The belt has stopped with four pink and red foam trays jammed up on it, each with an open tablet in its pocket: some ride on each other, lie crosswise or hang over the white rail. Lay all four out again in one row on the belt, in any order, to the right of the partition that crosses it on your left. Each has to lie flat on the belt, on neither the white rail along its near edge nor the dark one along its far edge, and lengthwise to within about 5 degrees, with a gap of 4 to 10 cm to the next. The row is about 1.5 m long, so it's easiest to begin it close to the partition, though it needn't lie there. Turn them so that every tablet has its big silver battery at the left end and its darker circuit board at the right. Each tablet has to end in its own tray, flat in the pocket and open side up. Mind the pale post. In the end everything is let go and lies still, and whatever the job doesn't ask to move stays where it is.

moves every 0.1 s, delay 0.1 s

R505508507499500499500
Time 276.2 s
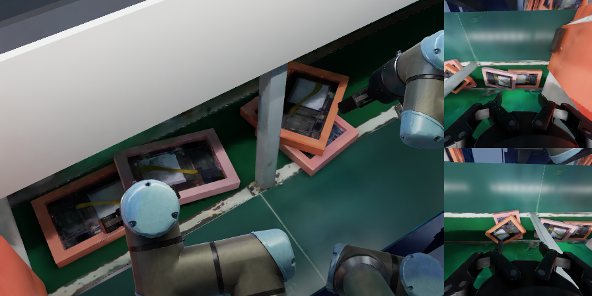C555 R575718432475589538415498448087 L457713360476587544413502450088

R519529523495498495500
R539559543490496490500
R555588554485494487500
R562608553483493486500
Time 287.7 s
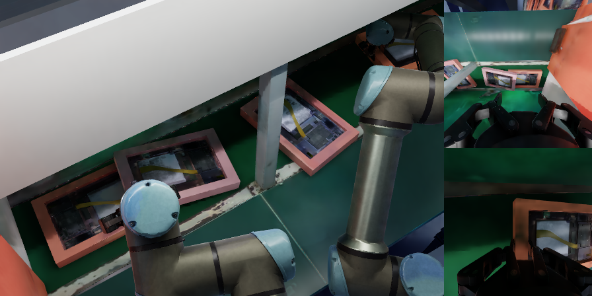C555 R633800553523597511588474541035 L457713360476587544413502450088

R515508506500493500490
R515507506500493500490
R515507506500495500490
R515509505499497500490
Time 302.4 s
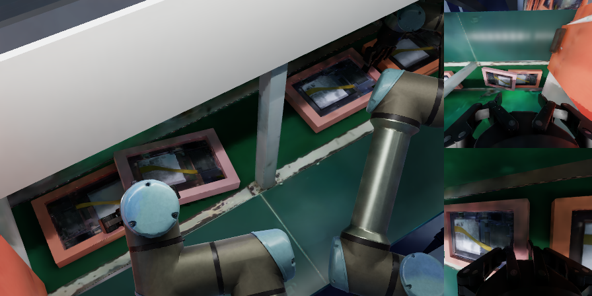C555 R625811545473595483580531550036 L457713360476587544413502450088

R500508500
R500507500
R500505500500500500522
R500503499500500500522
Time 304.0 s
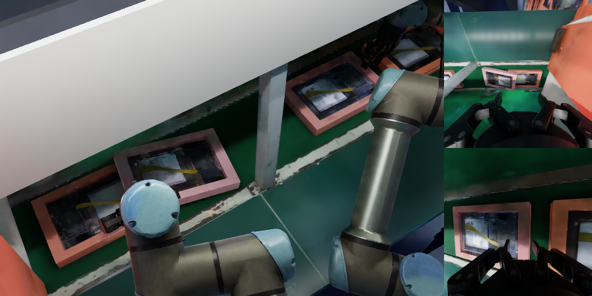C555 R625806545473595483580532550058 L457713360476587544413502450088

hold
R500496497
R501487488
R501475475
R502465461
R500461450
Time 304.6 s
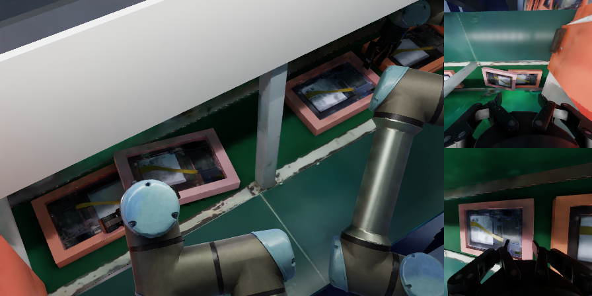C555 R625801540473595483580532550058 L457713360476587544413502450088

R498462442
R495466439
R494472442
R494479451
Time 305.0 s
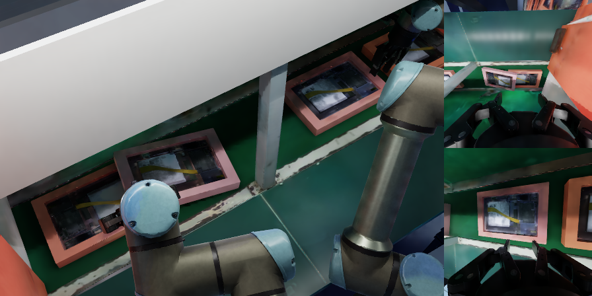C555 R624787519473595483580532550058 L457713360476587544413502450088

R497488468
R499495485
R501499496
hold
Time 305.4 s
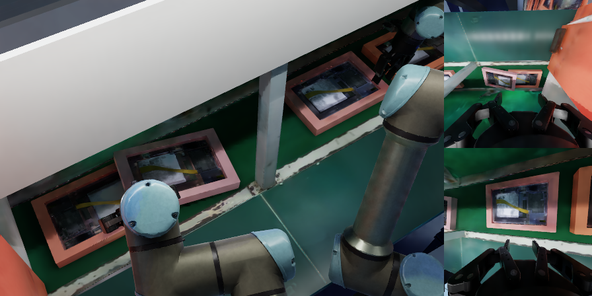C555 R622783508473595483580532550058 L457713360476587544413502450088

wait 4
L499515506497501499500
L499553517489502496500
L499604525479505492500
L502641520471506488500
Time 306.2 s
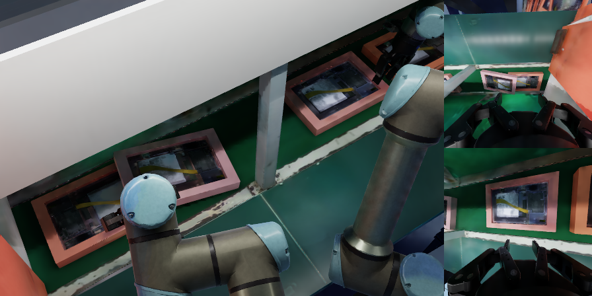C555 R623783508473595483580531550058 L457724364480591537413500452088

L506651504470506486500
L510632488474504486500
L509589484482503490500
L505540490492501495500
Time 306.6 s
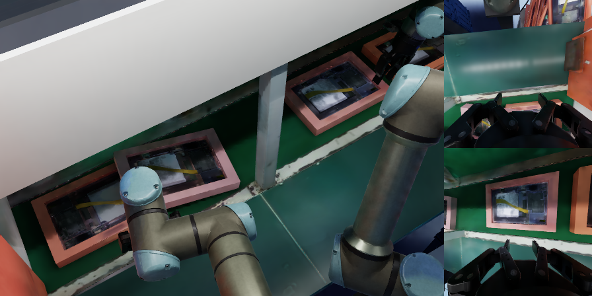C555 R623783508473595483580531550058 L459774365497600504409499458088

L502510498
hold
hold
hold
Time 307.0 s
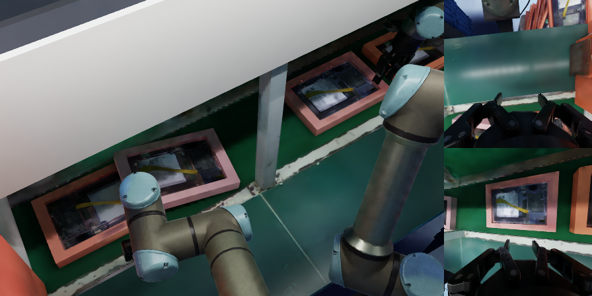C555 R623783508473595483580531550058 L460780363500600500409500458088

L499499505
L495496520500501497500
L489493542501501494500
L482494563502501492500
L475499578503501490500
L468506588504501489500
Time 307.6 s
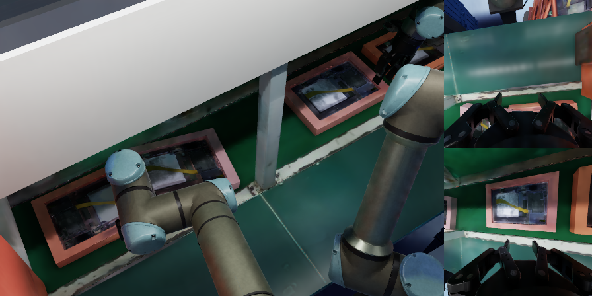C555 R623783508473595483580531550058 L455779380507600502409507459088

L462515590504501489500
L459524587505501489500
L459531578505501490500
L462533565505500491500
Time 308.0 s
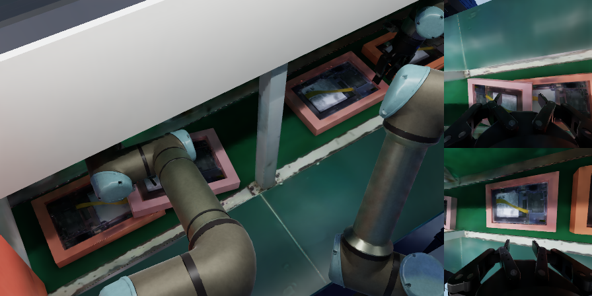C555 R623783508473595483580531550058 L442784412521597507410522461088

L469529548504500494500
L479520529503500496500
L491509512
L498502503
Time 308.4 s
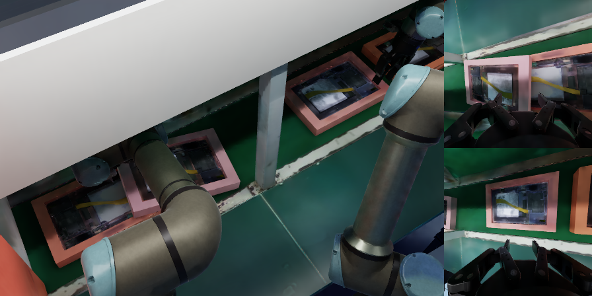C555 R623783508473595483580531550058 L431794428528595512412531463088

hold
hold
hold
L499506500498500503470
L499512499496500507470
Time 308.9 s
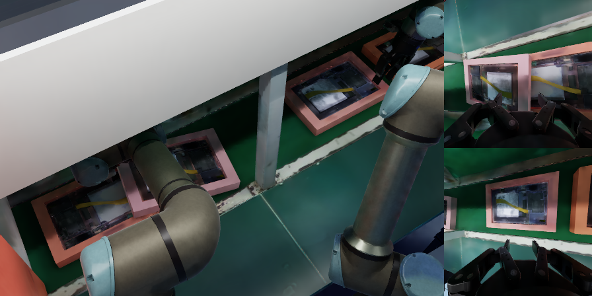C555 R623783508473595483580531550058 L431794428528595512412531463088

L499512499496500506471
L500513498496500506486
L500513498496499506500
L500512498497499506500
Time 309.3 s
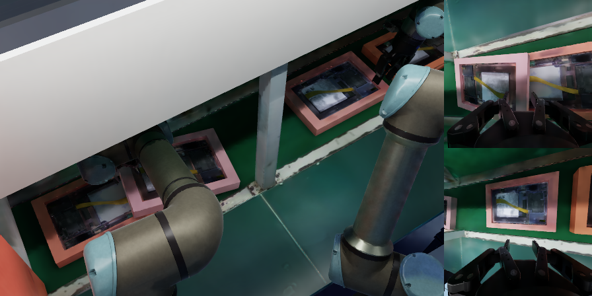C555 R623783508473595483580531550058 L431798428521597508411523461058

L500511499498500503500
L500512499
L500510499
L500508499
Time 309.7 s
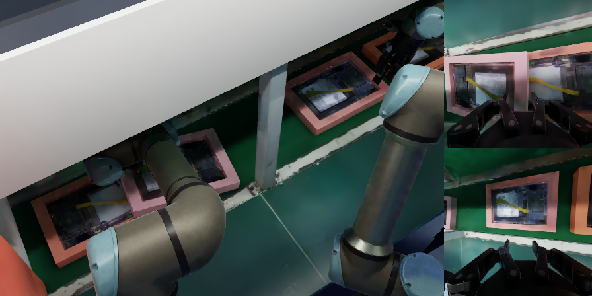C555 R623783508473595483580531550058 L431802428518598506410518461058

L500507499
L500506499500500500460
L500504499500500500460
L500502499500500500460
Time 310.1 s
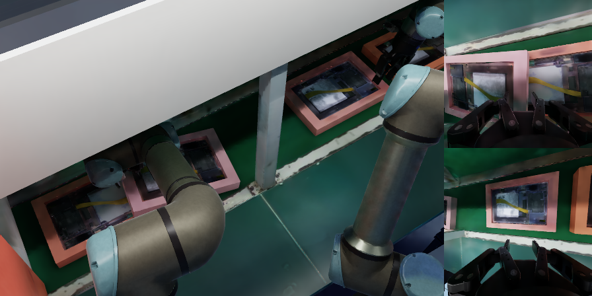C555 R623783508473595483580531550058 L431803428518598506410518461050

L500502499499500500460
L500502499499500500464
L500501499499500500464
L500499499500500500464
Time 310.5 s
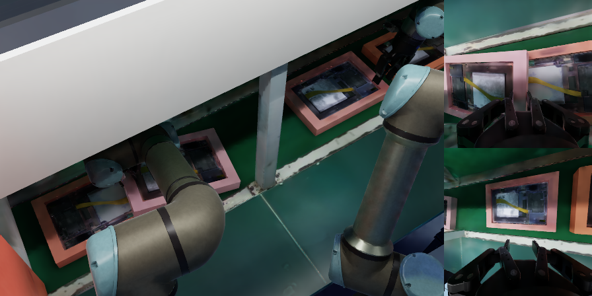C555 R623783508473595483580531550058 L431803428518598506410518461036

L500497499
L500492499500500499490
L500487499501500498490
L500482501503500496490
L500481502504500495490
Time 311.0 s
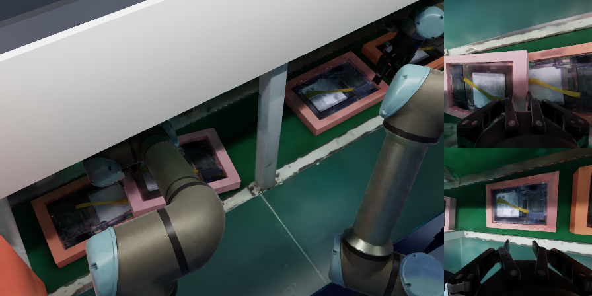C555 R623783508473595483580531550058 L431802427519598506410520461036

L500481502505500493490
L500481502506500492490
L499486502504500494490
L499491502502500498490
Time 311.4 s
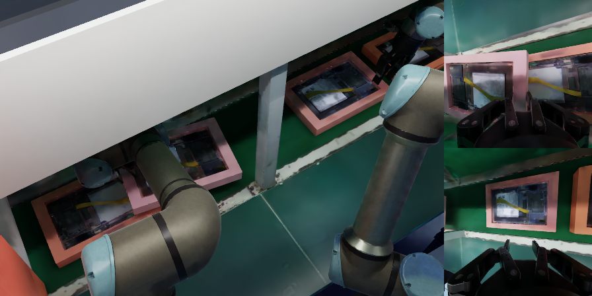C555 R623783508473595483580531550058 L431796428528596511412530462036

L499496502
L500498501
L500497501
L500498501
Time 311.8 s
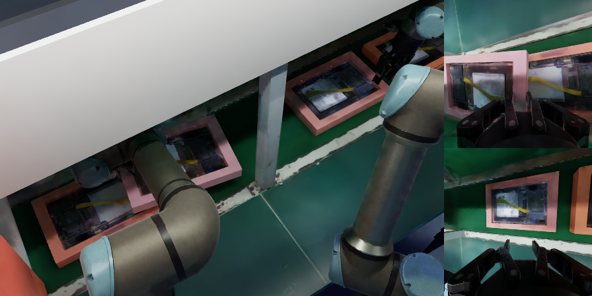C555 R623783508473595483580531550058 L431795428528595512413531462036

L500498501
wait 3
L501494494500495500490
L503484483500487500490
L504480478500484500490
L501487485500490500490
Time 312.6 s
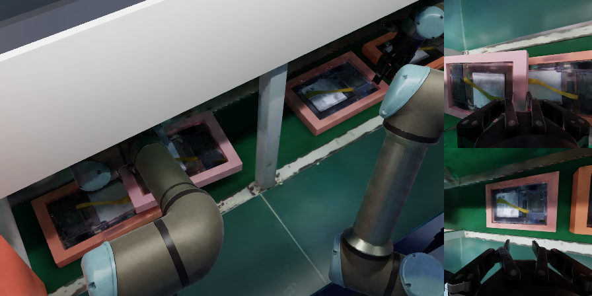C555 R623783508473595483580531550058 L432791425527595514416531455036

L500497495500497500490
hold
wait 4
L512506512
L545518541
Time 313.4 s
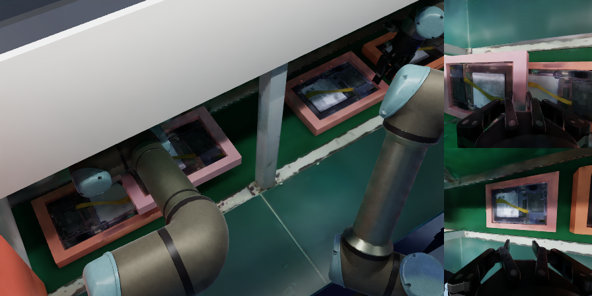C555 R623783508473595483580531550058 L432789423526595516419531450036

L591532573
L625541585
L587528554
L579524540
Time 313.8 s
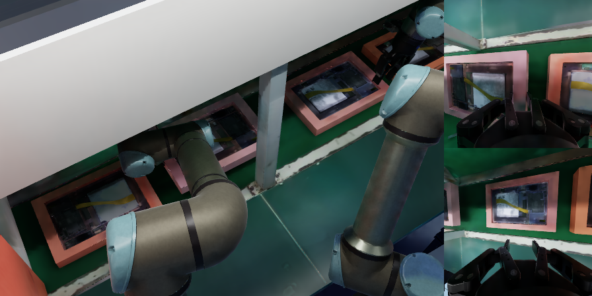C555 R623783508473595483580531550058 L464800447526595516419531450036

L557517526
L550514521
L512504504
hold
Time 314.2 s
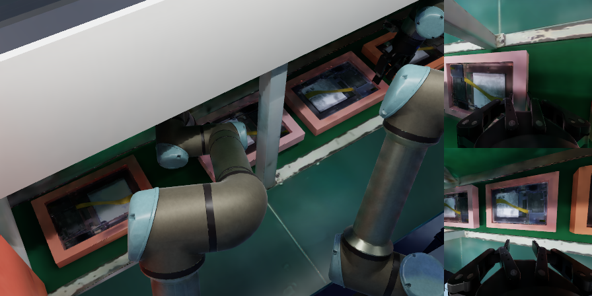C555 R623783508473595483580531550058 L483806456526595516419531450036

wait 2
L500505501
L500509501
L500513500
L500513499
L500514500
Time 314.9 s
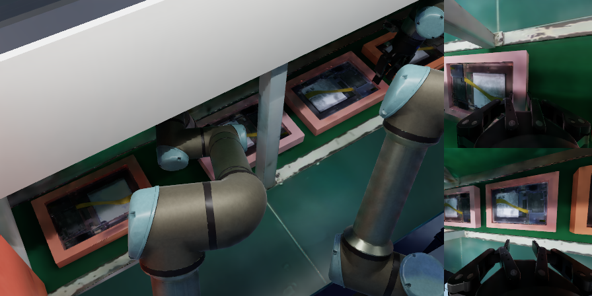C555 R623783508473595483580531550058 L483809456526595516419531450036

L500513500
L500509500
L501506499
L501506500
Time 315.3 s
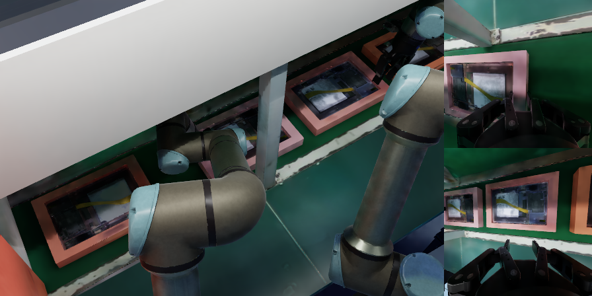C555 R623783508473595483580531550058 L483812456526595516419531450036

L500505500500499500522
L500504500500499500522
L500502500500500500522
L500501499500500500517
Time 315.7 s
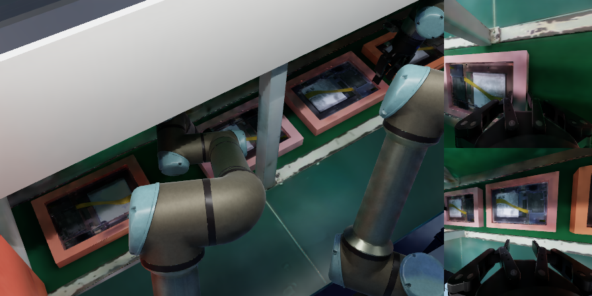C555 R623783508473595483580531550058 L483813456526595517420531449047

L500501499500500500506
hold
hold
hold
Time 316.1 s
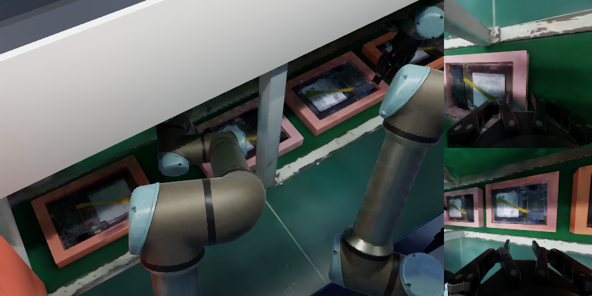C555 R623783508473595483580531550058 L483814456526595517420531449058

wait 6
L500495500
L500491500
L500486500
L500484502
L500483502
L500483501
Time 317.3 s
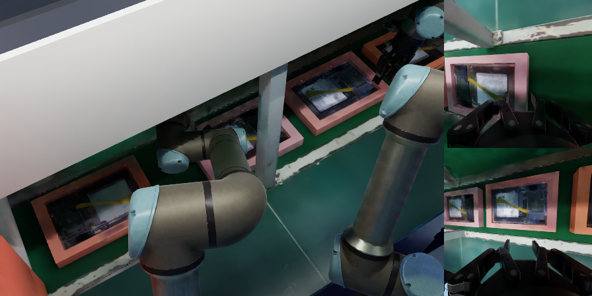C555 R623783508473595483580531550058 L483809455526595516420531449058

L500489501
L500494501
hold
hold
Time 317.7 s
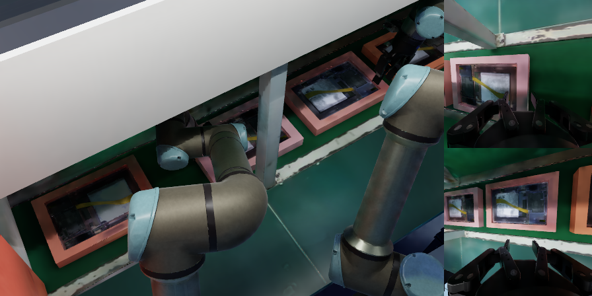C555 R623783508473595483580531550058 L483806456526595516420531449058

hold
L494501498499500502500
L478504490495500508500
L456507479491499515500
L437506468487499522500
L427502460485500526500
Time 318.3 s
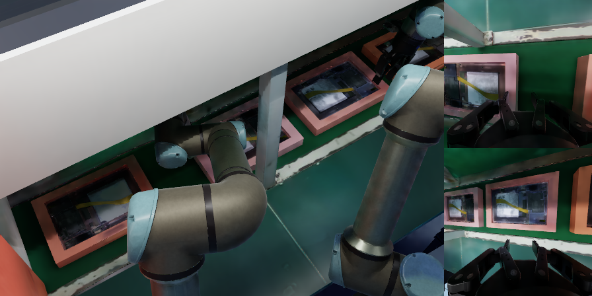C555 R623783508473595483580531550058 L473808450514599509417517447058

L424495457484501527500
L429489459485502525500
L442486466487502520500
L463488477491502513500
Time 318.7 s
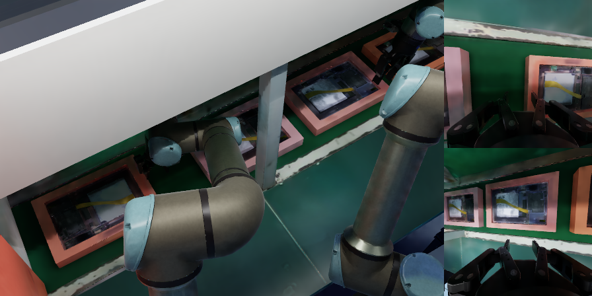C555 R623783508473595483580531550058 L447806435482598489417479449058

L483494490496501506500
L495498498
hold
hold
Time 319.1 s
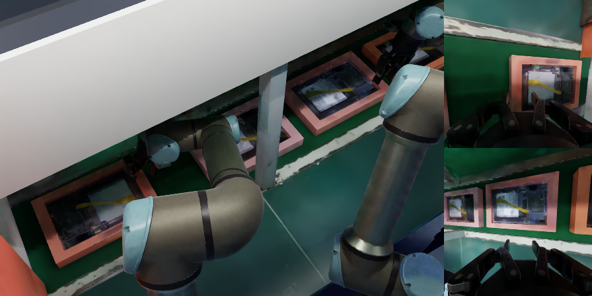C555 R623783508473595483580531550058 L440804431474595484418469451058

hold
L499504500
L499509500
L499513500
L499514500
L499514500
L499514499500499500500
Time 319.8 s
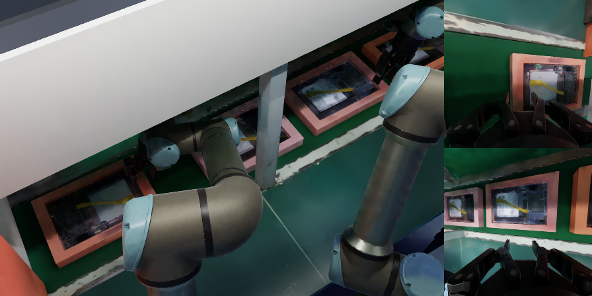C555 R623783508473595483580531550058 L440808432473595484418469451058

L499515499
L500515499
L500511499
L501508499
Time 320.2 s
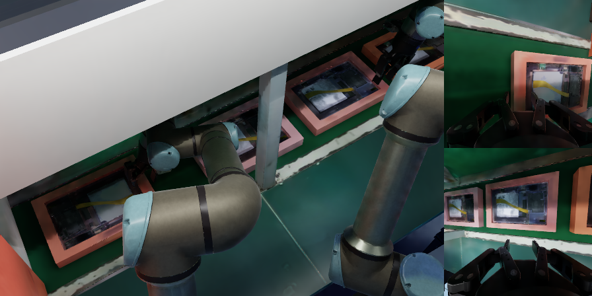C555 R623783508473595483580531550058 L439812432473595484419469451058

L501507499
L501507499500500500460
L500504499500500500460
L500502499500500500460
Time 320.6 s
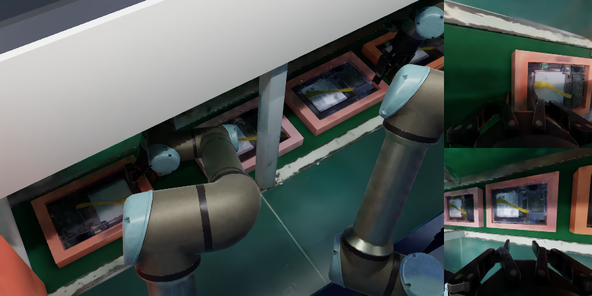C555 R623783508473595483580531550058 L440814431473595485419469451051

L500502499499500500460
L501502499499500500464
L501502499499500500464
L501500499500500500464
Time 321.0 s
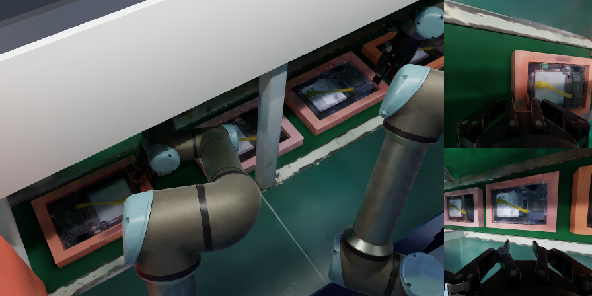C555 R623783508473595483580531550058 L439814431473595484419469451036

L501498499
L501492499
L501487500
L501483502
L500483503
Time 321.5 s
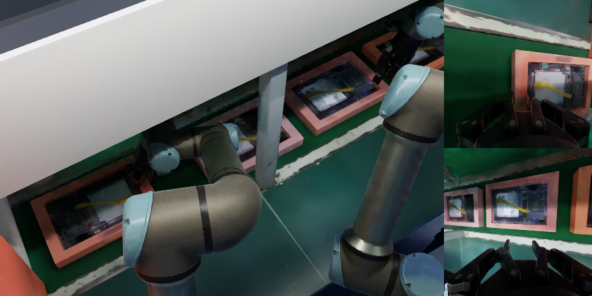C555 R623783508473595483580531550058 L440812431473595484419469451036

L501483502
L501482502
L501487502
L501493502
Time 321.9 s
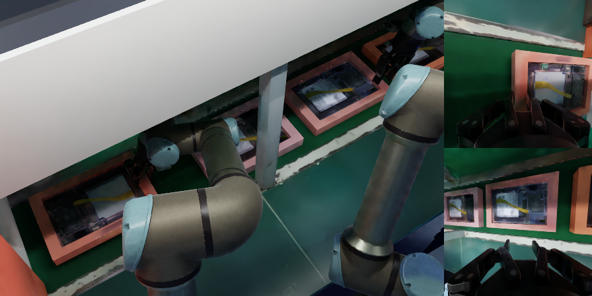C555 R623783508473595483580531550058 L440807431473595484419469451036

L500498502
L500498501
L500498501
L501498501
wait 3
